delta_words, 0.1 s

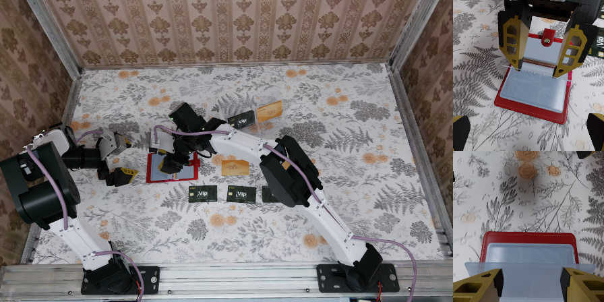R -222 899 499, -74 67 -4, -8 -2 100, 45. L -309 863 481, 78 56 28, 34 -1 -94, 94. Camera 947, -3 86 50, 100 3 0

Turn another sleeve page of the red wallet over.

R left 5 down 17 near 2 tipnear 1 cw 1 tipright 4 open 1 L right 0 tipaway 0 open 1
